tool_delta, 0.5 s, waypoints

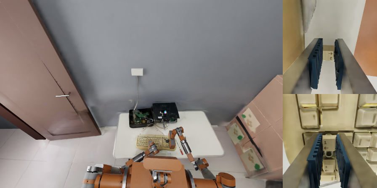R 309 1329 533, 2 100 1, 5 -1 100, 13. L 88 1352 444, -1 100 6, 4 6 -100, 13. Camera 1374, 0 71 70, 100 0 0

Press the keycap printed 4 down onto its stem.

R500500504501499500494 L500500500500500500511
